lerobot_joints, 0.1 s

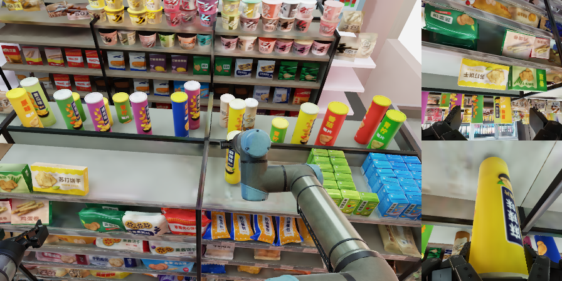R joints 93 -70 89 -155 -89 -1, 767 -118 193, 71 7 -70, -10 100 0, 68. L joints 89 -120 145 -177 -75 -7, 419 497 204, 85 26 -46, -29 96 1, 88. Camera 2 6 939, 72 -3 -69, -1 -100 3
{"right_j1.pos": 93.4, "right_j2.pos": -70.2, "right_j3.pos": 88.8, "right_j4.pos": -154.6, "right_j5.pos": -89.1, "right_j6.pos": -1.0, "right_grip.pos": 78, "left_j1.pos": 89.4, "left_j2.pos": -120.0, "left_j3.pos": 145.0, "left_j4.pos": -177.2, "left_j5.pos": -74.9, "left_j6.pos": -7.5, "left_grip.pos": 100}

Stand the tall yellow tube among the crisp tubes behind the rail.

{"right_j1.pos": 93.4, "right_j2.pos": -70.4, "right_j3.pos": 88.7, "right_j4.pos": -154.7, "right_j5.pos": -89.1, "right_j6.pos": -1.0, "right_grip.pos": 57, "left_j1.pos": 89.4, "left_j2.pos": -120.0, "left_j3.pos": 145.0, "left_j4.pos": -177.2, "left_j5.pos": -74.9, "left_j6.pos": -7.5, "left_grip.pos": 100}
